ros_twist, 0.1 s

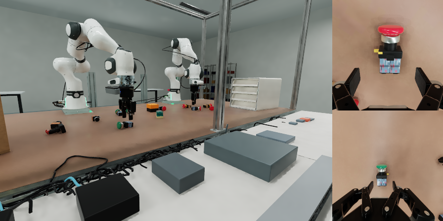R 655 -375 52, -1 0 -100, -99 -10 1, 67. L 486 331 53, 1 0 -100, 57 -82 1, 83. Camera 1474 -734 245, -78 60 -17, 61 80 1

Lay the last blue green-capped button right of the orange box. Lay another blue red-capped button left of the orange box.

right_twist: {linear: {x: 0.004, y: 0.001, z: -0.026}, angular: {x: 0.00, y: 0.00, z: 0.00}}
right_gripper: {position: 0.066}
left_twist: {linear: {x: 0.001, y: -0.002, z: -0.027}, angular: {x: 0.00, y: 0.00, z: 0.00}}
left_gripper: {position: 0.084}
